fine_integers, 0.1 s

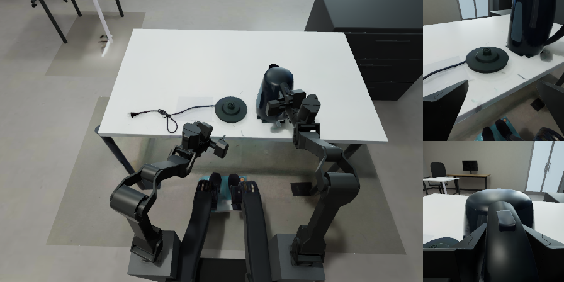R 556 -225 187, 97 20 -11, 20 -98 2, 31. L 421 47 107, 79 -48 -37, -52 -85 0, 86. Camera -119 40 900, 53 2 -85, 2 -100 -1
55605,-22518,18653,-22419,-2458,-20042,3137,42117,4728,10689,22897,-6398,15465,8561

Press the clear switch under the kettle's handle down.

55679,-22434,18660,-22417,-2500,-20076,0,41703,5883,11525,23232,-6147,15389,8595
